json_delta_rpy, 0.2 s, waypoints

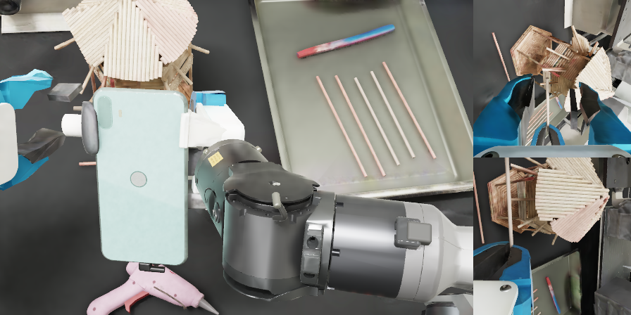R 291 -38 174, 73 3 -69, 69 -11 72, 3. L 295 113 203, 63 -40 -66, 69 -9 72, 28. Camera 5 32 697, 39 -18 -90, -19 -98 11

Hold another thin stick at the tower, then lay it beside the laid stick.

{"right": {"position": {"x": 8.9, "y": 5.2, "z": 10.9}, "rotation": {"roll": 0.1, "pitch": -1.6, "yaw": 1.0}, "grip": 0.00}, "left": {"position": {"x": 16.4, "y": -9.1, "z": -3.2}, "rotation": {"roll": 0.4, "pitch": 0.0, "yaw": 0.4}}}
